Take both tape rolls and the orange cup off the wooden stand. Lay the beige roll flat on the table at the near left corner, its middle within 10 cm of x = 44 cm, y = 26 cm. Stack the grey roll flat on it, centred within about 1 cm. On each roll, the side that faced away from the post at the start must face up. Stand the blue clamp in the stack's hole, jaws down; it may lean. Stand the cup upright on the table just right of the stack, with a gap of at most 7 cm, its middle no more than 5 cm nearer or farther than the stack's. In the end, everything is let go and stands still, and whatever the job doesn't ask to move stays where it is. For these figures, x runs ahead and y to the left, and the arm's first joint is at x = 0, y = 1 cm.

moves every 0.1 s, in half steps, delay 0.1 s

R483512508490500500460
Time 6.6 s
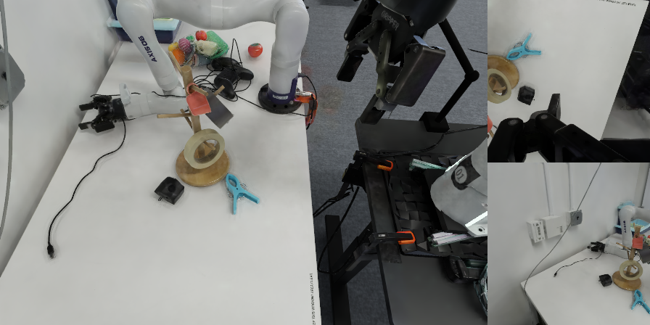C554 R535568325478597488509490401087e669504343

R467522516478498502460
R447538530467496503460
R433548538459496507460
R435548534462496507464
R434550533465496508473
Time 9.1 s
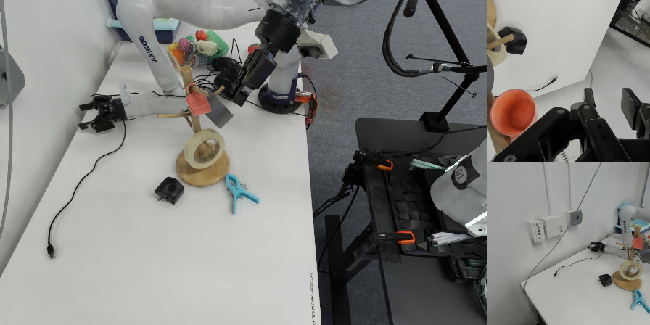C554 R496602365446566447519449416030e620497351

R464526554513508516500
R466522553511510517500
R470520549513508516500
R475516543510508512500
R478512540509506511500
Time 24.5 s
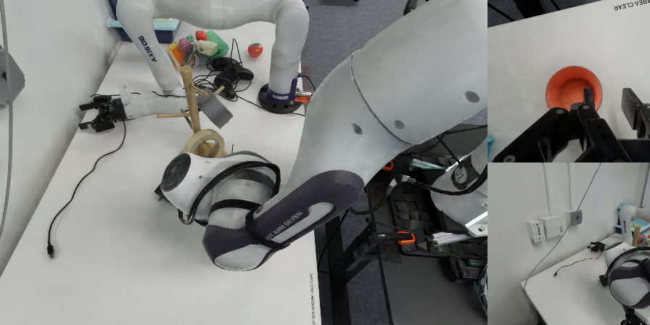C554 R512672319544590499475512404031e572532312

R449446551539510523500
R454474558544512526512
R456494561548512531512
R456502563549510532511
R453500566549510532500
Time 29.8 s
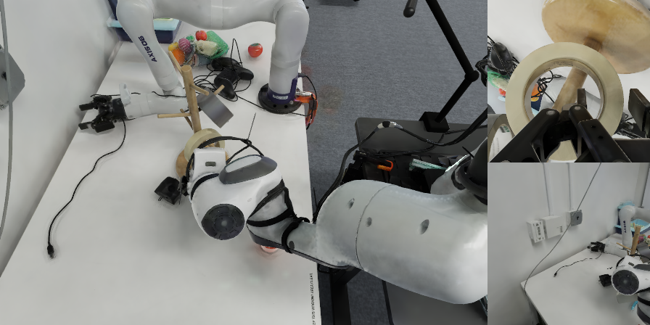C554 R468664374473557578428542445043e576568284

R487520506499492498500
R487520506499492498500
R487518506499492498460
R489516506499494498460
R491512505499496498460
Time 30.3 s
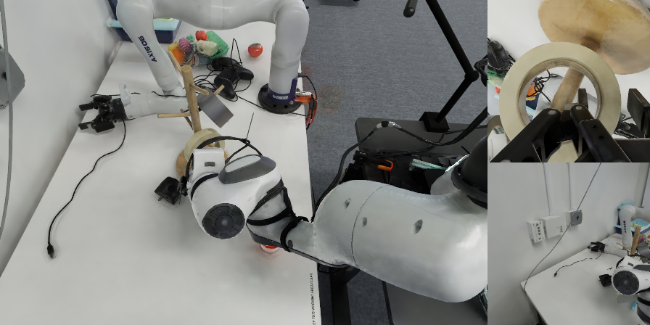C554 R467666375471557577429542443032e575569284

R494506502497498500467
R497502497497500500476
R500500497497500500479
R502500496497500500479
R502500496497500500479
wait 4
R502492496
R502484493
R502480493
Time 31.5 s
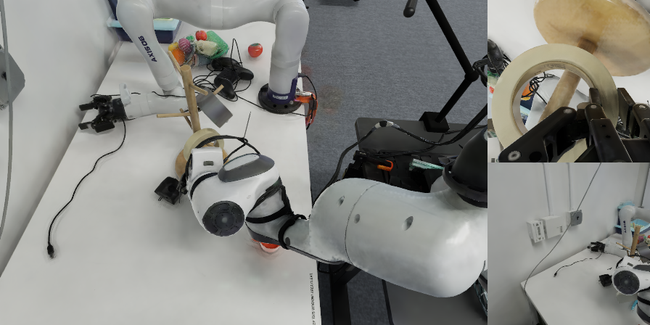C554 R466666375470557576430542441020e574569285

R505476496
R507478499
R511482504
R513486507
R515488509
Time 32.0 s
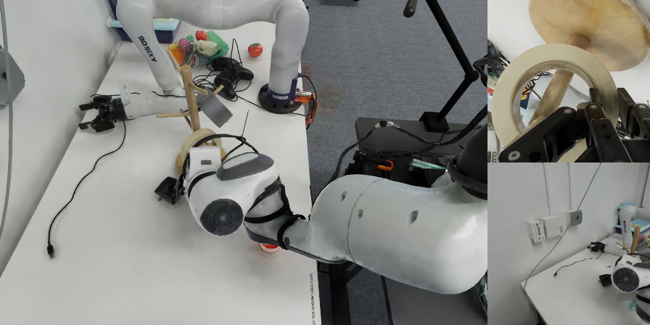C554 R465665374469559575431540440020e575567285

R512488508
R512488508
R511488507
R509488505
R507490502
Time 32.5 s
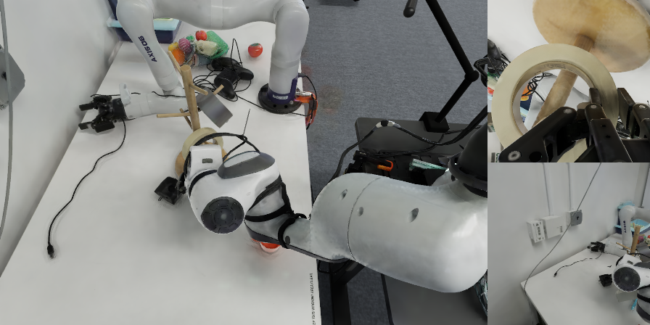C554 R466664375470559575430541441020e575567285

R506490501
R503494497
R503496497
hold
hold
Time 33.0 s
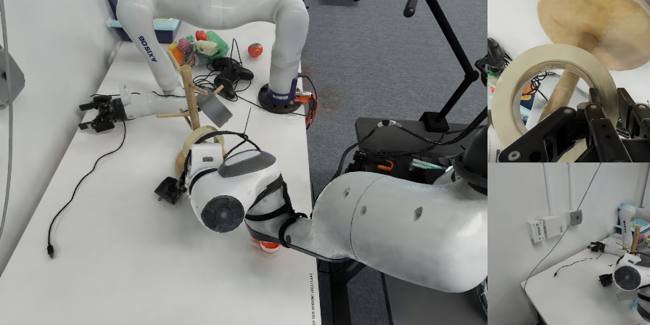C554 R466663374471558576430541441020e575566285

hold
hold
R498500504
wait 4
R506490482499502498490
R516476462496504498490
R529462441489508493490
R540452422483512488490
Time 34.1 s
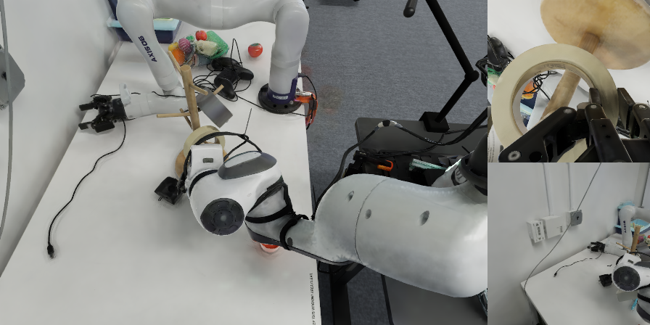C554 R467661372472558577430542443020e577563284

R547452418477512485490
R552450417471514483490
R555452418467516481490
R556458419464516480490
R553478409458516480490
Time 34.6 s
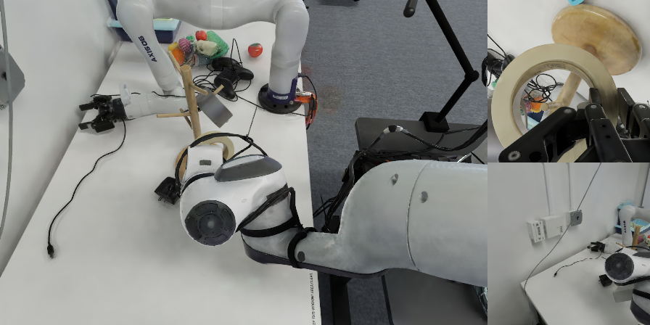C554 R475652359485568572428542445020e583550284

R551494400452516479490
R540504412459512484490
R530514412456512487490
R524522412453514486490
R515520429460512488490
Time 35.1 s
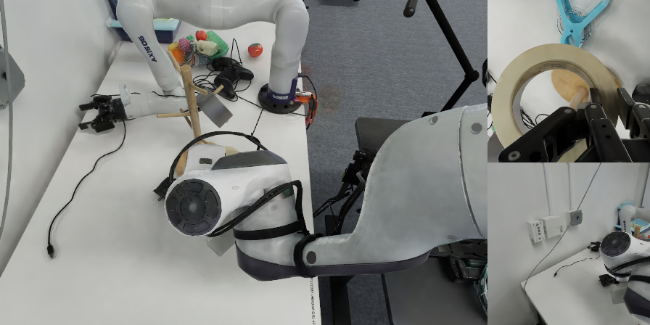C554 R484653343499584555426536443020e584537290

R511518424458514490490
R512518419456514489490
R509514431463512492490
R511514424458514490490
R515514419456516489490
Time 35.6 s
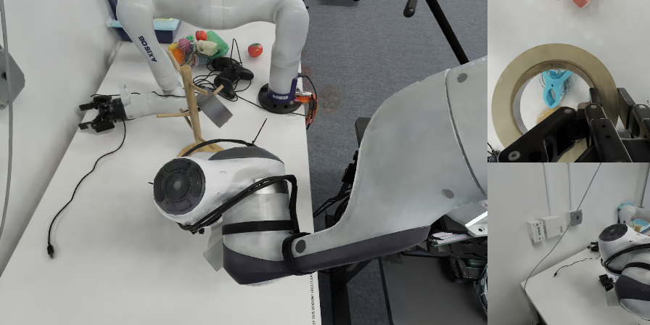C554 R488658331509593535424529442020e582532297

R511510434463514492490
R512510432460514491490
R517514425456516489490
R512510439465512492490
R513512436463514492490
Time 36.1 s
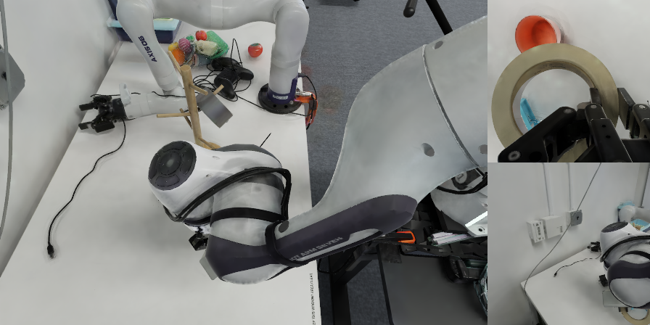C554 R493663317517598510421520442020e579529303

R518514429458516490490
R513508443465514492490
R515510442463516492490
R518512437458518490490
R526518423450520489490
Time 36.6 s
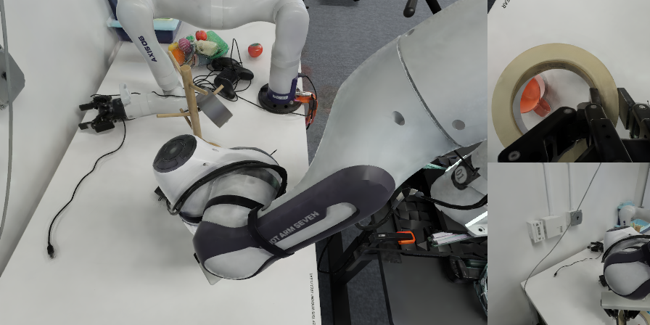C554 R497666307522597490418513444020e576529308

R529520421447522489490
R530522425447522489490
R532526431450522489490
R523520458465516492490
R517532471474514493490
